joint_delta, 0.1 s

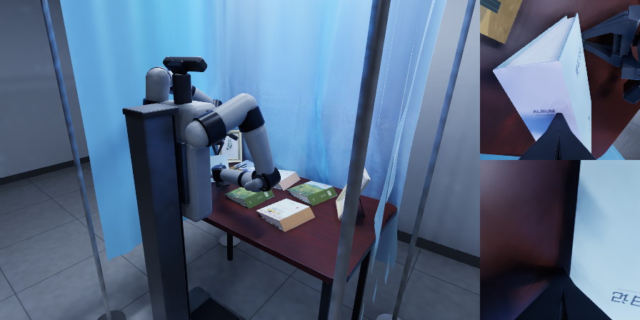R joints -18 15 -82 -100 -81 37 -41, 352 178 10, 57 44 -69, 41 58 71, 0. L joints -85 42 -98 -72 47 39 -65, 400 260 132, -29 -21 -93, -79 -50 36, 0. Camera -636 -760 626, 72 60 -34, 64 -77 0

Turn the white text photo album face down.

R498506497491499502499500 L476467491475503537452500
